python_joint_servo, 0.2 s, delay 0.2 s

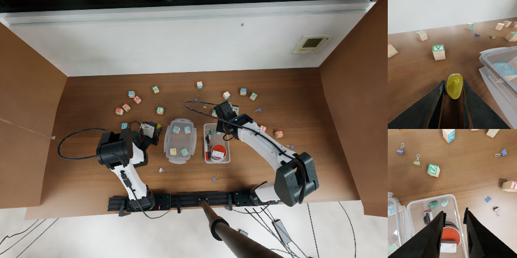R joints 26 92 63 -43 16 38, 331 -137 127, 39 -10 -92, -24 -97 0, 31. L joints 11 122 24 70 35 17, 377 222 21, 81 -43 -40, -46 -89 3, 27. Camera 15 41 918, 36 -2 -93, -5 -100 0
right.servo_j([0.453, 1.598, 1.103, -0.748, 0.276, 0.666])
right.gripper.move(0.031)
left.servo_j([0.193, 2.132, 0.413, 1.215, 0.618, 0.296])
left.gripper.move(0.027)

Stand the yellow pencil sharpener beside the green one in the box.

right.gripper.move(0.030)
left.servo_j([0.194, 2.130, 0.418, 1.212, 0.610, 0.303])
left.gripper.move(0.015)
